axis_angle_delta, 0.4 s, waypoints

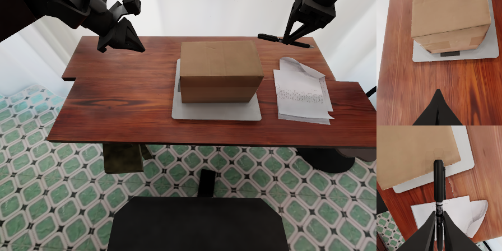R 619 -217 177, 6 20 -98, 94 -34 -1, 10. L 615 158 153, 20 -58 -79, -96 2 -26, 0. Base. Camera 220 22 432, 50 2 -87, 1 -100 -1

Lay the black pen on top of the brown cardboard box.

right position: -0.5 11.6 0.0; rotation: -0.68 -0.64 0.36 0.5; gripper: 0.0
left position: 0.0 0.0 0.0
base: 0.0 0.0 0.1
